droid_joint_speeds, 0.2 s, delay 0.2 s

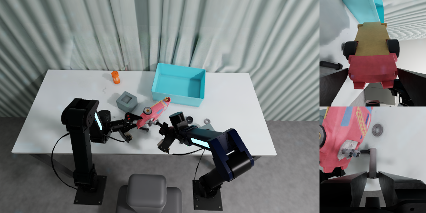R joints 30 88 32 2 -16 -123, 271 -48 125, 35 51 -79, -26 -75 -60, 21. L joints -4 122 28 65 60 124, 327 80 120, 38 -89 -24, -4 -28 96, 91. Camera -142 -32 1003, 54 0 -84, 4 -100 2

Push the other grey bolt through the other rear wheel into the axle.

[-0.22, 0.34, 0.60, -0.01, -0.72, 1.80, 1.00, 0.00, 0.00, 0.00, 0.00, 0.00, -0.01, 0.46]
